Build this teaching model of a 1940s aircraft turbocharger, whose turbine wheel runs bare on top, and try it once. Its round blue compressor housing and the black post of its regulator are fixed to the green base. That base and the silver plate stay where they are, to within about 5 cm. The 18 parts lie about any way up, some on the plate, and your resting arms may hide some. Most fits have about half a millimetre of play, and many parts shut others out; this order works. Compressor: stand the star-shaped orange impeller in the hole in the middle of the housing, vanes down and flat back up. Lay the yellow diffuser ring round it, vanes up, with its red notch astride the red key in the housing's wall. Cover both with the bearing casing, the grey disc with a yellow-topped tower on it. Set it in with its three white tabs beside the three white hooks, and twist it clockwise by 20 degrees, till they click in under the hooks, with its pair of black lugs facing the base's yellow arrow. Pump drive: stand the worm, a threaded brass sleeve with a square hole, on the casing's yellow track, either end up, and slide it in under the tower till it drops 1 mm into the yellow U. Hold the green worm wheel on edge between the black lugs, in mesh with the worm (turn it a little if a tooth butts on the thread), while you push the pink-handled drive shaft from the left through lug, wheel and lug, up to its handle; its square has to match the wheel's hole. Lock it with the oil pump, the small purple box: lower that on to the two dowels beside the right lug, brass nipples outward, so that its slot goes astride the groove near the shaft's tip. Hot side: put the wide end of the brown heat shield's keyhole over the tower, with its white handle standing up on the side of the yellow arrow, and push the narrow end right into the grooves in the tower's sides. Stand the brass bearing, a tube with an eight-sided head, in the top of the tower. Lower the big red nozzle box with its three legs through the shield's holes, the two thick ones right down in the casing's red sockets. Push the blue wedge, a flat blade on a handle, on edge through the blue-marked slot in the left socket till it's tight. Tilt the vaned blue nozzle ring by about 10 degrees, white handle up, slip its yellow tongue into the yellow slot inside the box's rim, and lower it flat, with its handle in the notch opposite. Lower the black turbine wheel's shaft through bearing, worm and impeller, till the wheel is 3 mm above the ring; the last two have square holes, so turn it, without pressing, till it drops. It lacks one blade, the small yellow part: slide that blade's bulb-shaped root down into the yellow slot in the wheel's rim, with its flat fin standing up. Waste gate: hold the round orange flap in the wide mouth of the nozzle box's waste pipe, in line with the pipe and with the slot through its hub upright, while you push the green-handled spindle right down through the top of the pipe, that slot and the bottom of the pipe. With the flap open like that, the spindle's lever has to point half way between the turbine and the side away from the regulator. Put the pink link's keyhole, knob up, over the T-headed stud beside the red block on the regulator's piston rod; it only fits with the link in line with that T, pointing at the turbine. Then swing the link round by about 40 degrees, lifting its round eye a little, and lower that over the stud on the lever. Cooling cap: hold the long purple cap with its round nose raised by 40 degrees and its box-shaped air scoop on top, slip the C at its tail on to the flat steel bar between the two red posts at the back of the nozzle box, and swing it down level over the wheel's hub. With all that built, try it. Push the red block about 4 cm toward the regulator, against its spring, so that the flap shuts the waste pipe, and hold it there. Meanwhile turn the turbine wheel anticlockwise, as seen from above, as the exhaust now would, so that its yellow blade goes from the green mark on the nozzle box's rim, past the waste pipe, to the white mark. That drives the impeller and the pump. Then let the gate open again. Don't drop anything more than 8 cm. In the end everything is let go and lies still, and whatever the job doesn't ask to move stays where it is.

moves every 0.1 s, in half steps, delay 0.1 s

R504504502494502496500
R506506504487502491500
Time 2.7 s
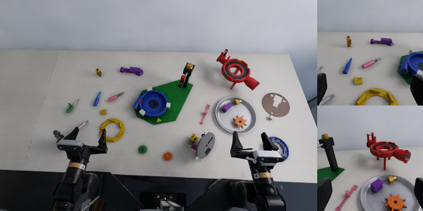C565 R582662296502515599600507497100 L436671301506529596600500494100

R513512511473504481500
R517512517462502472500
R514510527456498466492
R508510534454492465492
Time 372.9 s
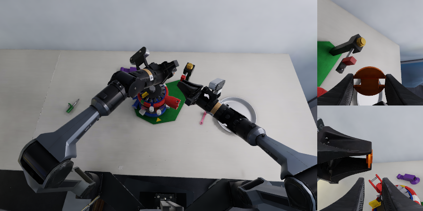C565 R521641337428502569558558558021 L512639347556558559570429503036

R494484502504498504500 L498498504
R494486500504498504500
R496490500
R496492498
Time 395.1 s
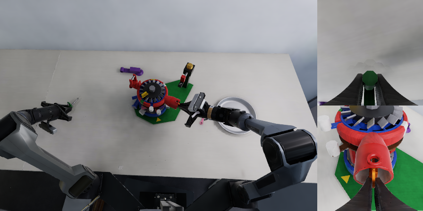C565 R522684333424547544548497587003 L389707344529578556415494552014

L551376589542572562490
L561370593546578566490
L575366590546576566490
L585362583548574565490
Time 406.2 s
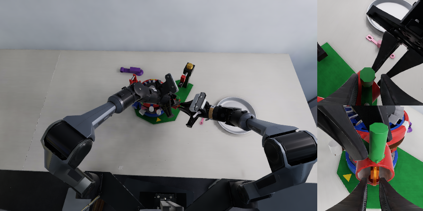C565 R524683332423548542547498588014 L519674333568570522531500405025

R539480476 L465462492
R527488484500502500500 L476472497
R518494493 L484480501504500502500
R510498495 L490486503
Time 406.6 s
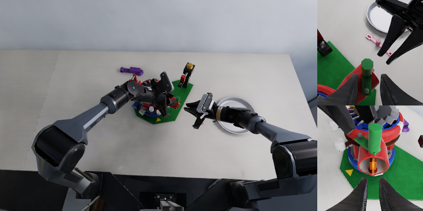C565 R529679329423548542547498588014 L515670332568570522531500405025

R506500496 L492488502
R506500494 L494488502
R506500494 L494488500
R504500494 L494488500
R504500494 L494490502
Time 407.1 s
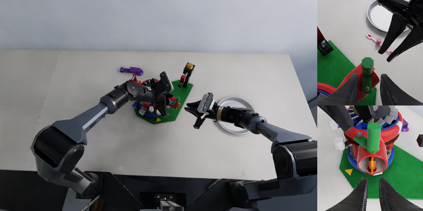C565 R530679329423548542547498588014 L515669332568570523531501405025

R504500496 L496494502
L498496502
hold
hold
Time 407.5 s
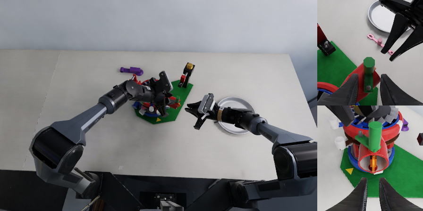C565 R530679329423548543547498588014 L514669332568570523531501405025

hold
R506486498508504498500 L494478500499498488500
R514472493516506495500 L488460501497496476500
R534452500533514490506 L464436504496486462500
R551438509545522483506 L442422507493478450500
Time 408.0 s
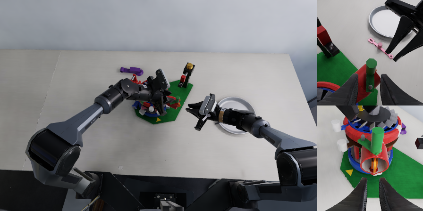C565 R531675327425545548549490587016 L511663332573563525534497406025

R587448549550538471507 L406448511490466459500
R613462586550552461500 L383478513488458469500
R644492602537560448506 L366524502483454483500
R664512599527564440505 L359554492477452491500
